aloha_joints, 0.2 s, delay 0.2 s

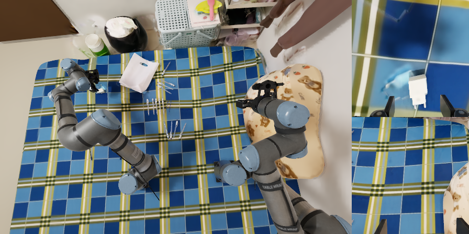R joints -71 -54 -111 -79 81 16, 373 -362 411, 46 0 -89, 1 -100 0, 88. L joints -58 -128 -74 -68 90 115, 688 578 81, 1 0 -100, -99 -12 -1, 62. Camera 153 -23 1144, 23 2 -97, -8 -100 -4
[-1.010, -2.236, -1.288, -1.181, 1.573, 2.000, 0.71, -1.236, -0.942, -1.932, -1.383, 1.421, 0.277, 1.00]

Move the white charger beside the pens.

[-1.002, -2.296, -1.356, -1.059, 1.566, 1.960, 0.70, -1.236, -0.942, -1.932, -1.383, 1.421, 0.277, 1.00]
